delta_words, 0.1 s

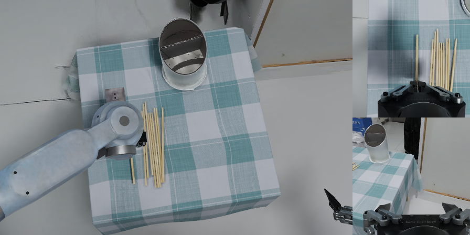R 369 973 181, -30 59 75, 92 -3 39, 103. L -116 1095 291, -2 99 13, 99 0 13, 4. Camera 1129, 0 95 32, 100 0 0

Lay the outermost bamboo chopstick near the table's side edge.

L left 37 down 3 away 8 ccw 2 close 4
